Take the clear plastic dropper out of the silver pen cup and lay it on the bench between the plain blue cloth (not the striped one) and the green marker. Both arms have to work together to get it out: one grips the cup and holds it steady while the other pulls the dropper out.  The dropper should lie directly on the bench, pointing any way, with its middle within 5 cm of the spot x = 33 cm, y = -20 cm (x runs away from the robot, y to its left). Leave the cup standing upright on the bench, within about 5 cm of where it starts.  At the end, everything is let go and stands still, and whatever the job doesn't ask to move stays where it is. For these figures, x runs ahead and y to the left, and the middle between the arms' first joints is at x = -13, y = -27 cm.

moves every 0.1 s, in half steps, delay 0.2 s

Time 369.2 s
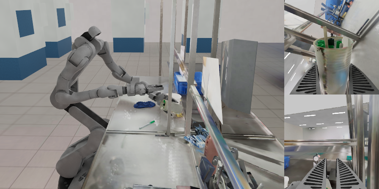C520 R536634662599495511511502401028e367646662 L562682669554515417461592491095e457637793

L507496493468500522500
L507496493468500522500
L507496493468498524500
L510494495471498525500
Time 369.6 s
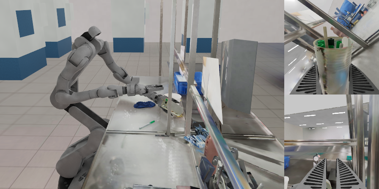C520 R536634662599495511511502401028e367646662 L563682669553503415449581472095e460638787

L508496495473498525500
R495526511 L510496495475496527500
R490552521498500498500 L510498495479494530500
R489572531 L510508499490490533500
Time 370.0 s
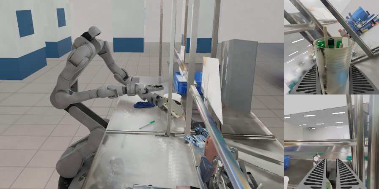C520 R536635662599494511511502401028e367646662 L565681668555496416435561455095e461640780

R490572533498500500500 L508514499496488535500
R494542521 L502512502500494522500
R496536519498500500500 L500512502500496520500
R498540522 L509508505499494524500
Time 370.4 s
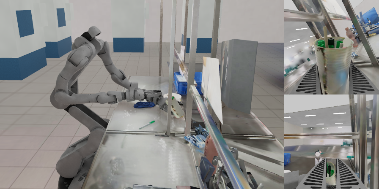C520 R534647667599494511511501401028e365645663 L566683667560504420428546448095e455643782

R499544524498500498500 L504508504499496524500
R502520514 L500506502500498514500
R505514513
R508514515498500498500
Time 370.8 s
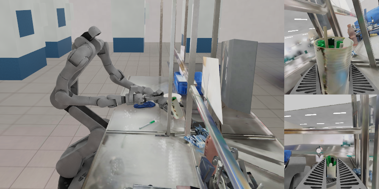C520 R534654670599494511511499401028e366645663 L567684667561511421424536446095e452644784

R506516515 L502500504
R505512513 L502500504
R505510511
R505508511
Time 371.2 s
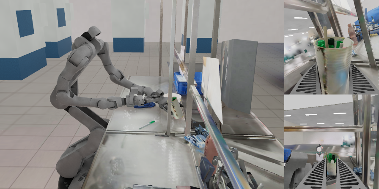C520 R534657671599494511511498401028e367646663 L567684667561512422424535446095e452644785

R505506511
R505504511498500498500
R503504512
R503504510
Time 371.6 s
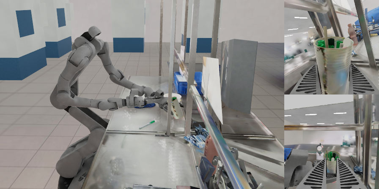C520 R535660672599493511511498401028e368646664 L567684667561512422424535446095e452644785

R503500508
R503498508
R503496508
R503496508
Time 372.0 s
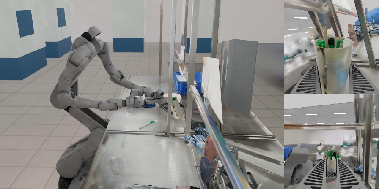C520 R535661672599493511511497401028e369646664 L567684667561512422423535446095e452644785

R503496506
R503496506
R502498504
hold
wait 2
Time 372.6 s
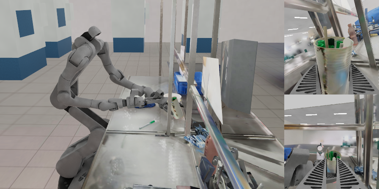C520 R535660673599493511511497401028e370647664 L567684667561512422423535446095e452644785

R524500499
R544500499
R548498499
R528498499
R522500498
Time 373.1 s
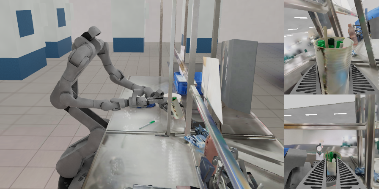C520 R540660673599493511510497401028e373648664 L567684667561512422423535446095e452644785

R524504497
R526504497
R520502498
R516502496
